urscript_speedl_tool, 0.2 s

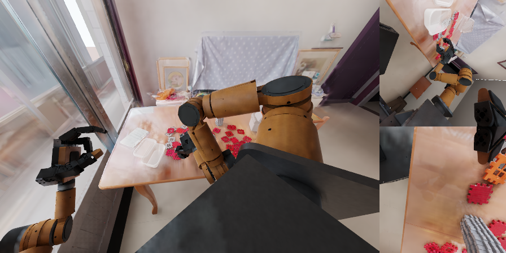R -5 655 508, 10 99 4, -30 7 -95, 69, tips -94 -70 152, -118 -142 153, -93 -160 152, -38 -90 41, -19 -109 34. L -334 357 302, 97 -2 26, -26 -10 96, 69, tips -93 70 152, -117 143 154, -92 160 151, -37 91 42, -18 109 35. Base. Head -38 42. Camera 686, 0 66 75, 100 0 0

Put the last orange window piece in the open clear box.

speedl(in_tool([-0.006, -0.012, 0.032, -0.39, 0.09, 0.03]), a=5) # right
rq_move(139) # right
set_thumb([0.000, 0.000, 0.000]) # right
set_index([0.000, 0.000, 0.000]) # right
set_middle([0.000, 0.000, 0.000]) # right
set_ring([0.000, 0.000, 0.000]) # right
set_little([0.000, 0.000, 0.000]) # right
speedl(in_tool([0.000, 0.000, 0.000, 0.00, 0.00, 0.00]), a=5) # left
rq_move(140) # left
set_thumb([0.000, 0.000, 0.000]) # left
set_index([0.000, 0.000, 0.000]) # left
set_middle([0.000, 0.000, 0.000]) # left
set_ring([0.000, 0.000, 0.000]) # left
set_little([0.000, 0.000, 0.000]) # left
set_base([0.000, 0.000, 0.00])
set_head([0.00, 0.00])
